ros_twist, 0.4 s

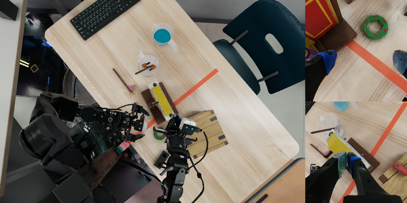R 317 -27 230, 52 62 -59, 56 -77 -31, 0. L 204 10 67, 45 -55 -70, -78 -62 -2, 81. Camera 251 21 1074, 4 5 -100, 78 -62 0

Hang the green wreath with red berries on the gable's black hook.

right_twist: {linear: {x: -0.001, y: 0.001, z: 0.000}, angular: {x: 0.00, y: -0.02, z: 0.00}}
right_gripper: {position: 0.000}
left_twist: {linear: {x: 0.013, y: -0.074, z: -0.021}, angular: {x: 0.24, y: 0.19, z: -0.01}}
left_gripper: {position: 0.082}
